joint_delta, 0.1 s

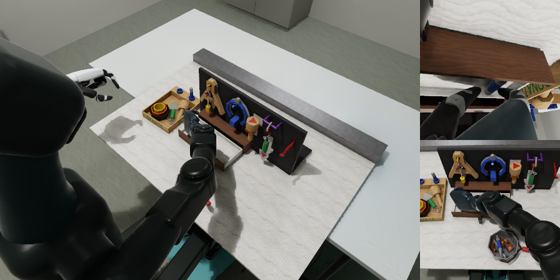R joints -80 3 96 63 -79 -13 -24, 586 149 49, 65 22 -73, -28 96 4, 25, tips -6 70 200, 0 113 197, -12 80 139, -35 88 135, -57 99 133. L joints -26 104 -39 -39 -36 20 24, 377 350 256, 36 -63 -69, 92 38 14, 40, tips -17 76 182, -7 168 173, 5 111 123, 28 117 119, 51 127 115. Camera 28 -422 942, 47 43 -77, 67 -74 0

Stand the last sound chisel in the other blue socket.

R510512506525494503487506t500501500i500500500r500500500 L500500500500500500500505t500501500i500499500
